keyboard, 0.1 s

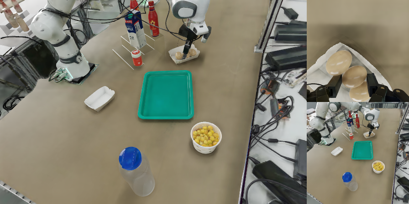R 116 697 960, -20 98 7, -35 0 -94, 50. Camera 728, -9 76 65, 99 12 0

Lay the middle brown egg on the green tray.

> r8 x1
